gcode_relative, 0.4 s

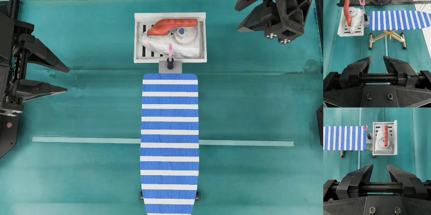R 131 -123 318, -2 54 -84, 100 0 -3, 31. L 38 192 267, -1 -77 -64, -100 1 0, 28. Camera -164 5 799, 27 1 -96, 0 -100 -1

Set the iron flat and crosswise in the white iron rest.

T1 G91 G1 X-4.0 Y-19.3 Z3.4 A2.4 B0.1 C-0.2 S31.8
T2 G91 G1 X0.0 Y0.0 Z0.0 A0.0 B0.0 C0.0 S29.7
